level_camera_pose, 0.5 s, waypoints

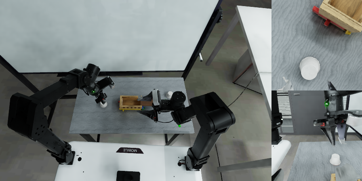R 29 682 321, -100 1 0, 0 2 100, 59. L -175 747 404, 24 96 13, 54 -3 -84, 41. Camera 817, 1 86 51, 100 -1 0
R507670330400501500500502600059 L456687351524596513554497416041

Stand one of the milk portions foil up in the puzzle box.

R507670330400501500500502600060 L454690351500600501550501413061
